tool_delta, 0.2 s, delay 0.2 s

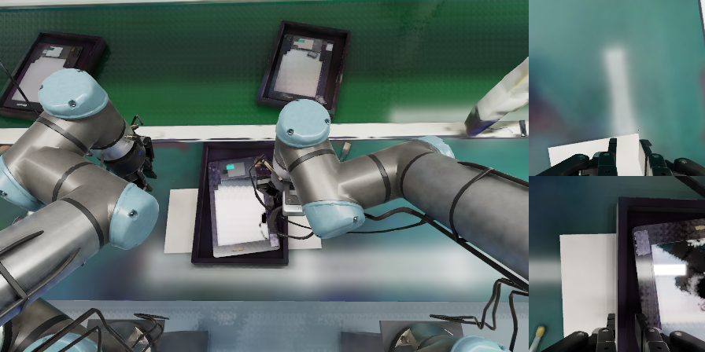R 22 717 263, -7 100 0, -100 -7 1, 24. L -279 671 287, -1 100 0, 18 0 98, 26. Camera 779, -3 91 40, 100 4 0

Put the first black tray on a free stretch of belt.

R501497525499500500499 L500500500500500500501
